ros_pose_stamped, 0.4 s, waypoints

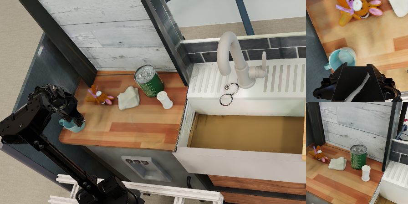R 203 232 66, 3 14 -99, -17 -97 -15, 35. Camera -145 -514 875, 41 49 -77, 32 -87 -38
pose: {position: {x: 0.2028, y: 0.2322, z: 0.0661}, orientation: {x: -0.994, y: 0.085, z: -0.007, w: 0.073}}
gripper: {position: 0.0349}

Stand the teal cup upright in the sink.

pose: {position: {x: 0.2034, y: 0.2370, z: 0.0383}, orientation: {x: -0.994, y: 0.084, z: -0.006, w: 0.072}}
gripper: {position: 0.0344}
